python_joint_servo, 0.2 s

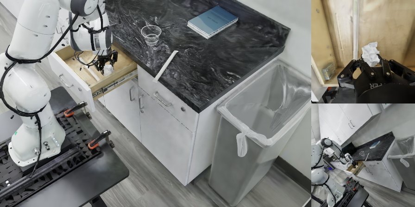R joints 4 34 20 -132 -37 160 143, 435 244 -117, 0 0 -100, 100 4 0, 55. Camera -106 -845 1008, 40 51 -76, 79 -62 0
arm.servo_j([0.063, 0.593, 0.355, -2.309, -0.650, 2.800, 2.498])
arm.gripper.move(0.055)

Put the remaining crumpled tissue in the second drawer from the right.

arm.servo_j([0.058, 0.586, 0.358, -2.315, -0.649, 2.799, 2.497])
arm.gripper.move(0.015)
